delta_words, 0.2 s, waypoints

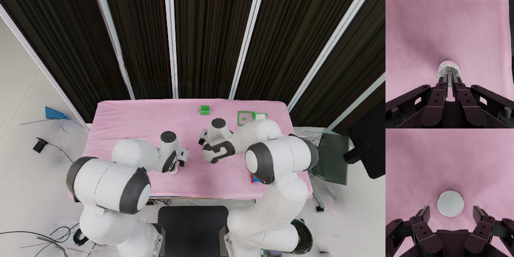R 140 1148 554, 1 100 -1, 47 1 88, 72. L -93 1117 462, 0 100 0, -22 0 -97, 7. Camera 1199, 1 84 54, 100 -2 0

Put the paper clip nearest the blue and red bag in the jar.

R left 1 down 2 near 1 tipaway 0 close 1 L left 2 down 3 away 2 tipaway 0 close 7
